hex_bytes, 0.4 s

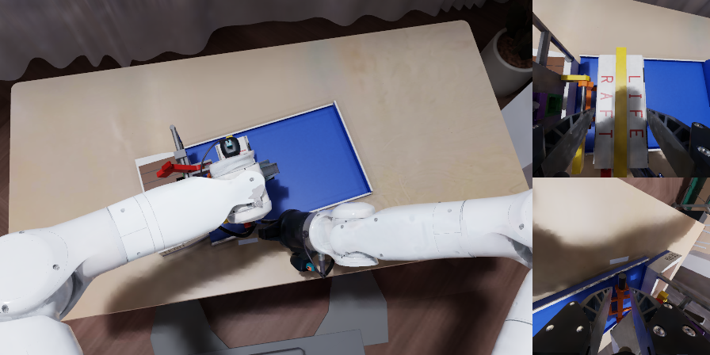R -11 944 211, -63 74 23, -77 -58 -26, 26. L -49 893 296, -5 93 38, 95 -8 31, 72. Camera 999, 0 95 32, 100 0 0

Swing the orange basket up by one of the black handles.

8168128208027FC807B1F800800800800800800A38
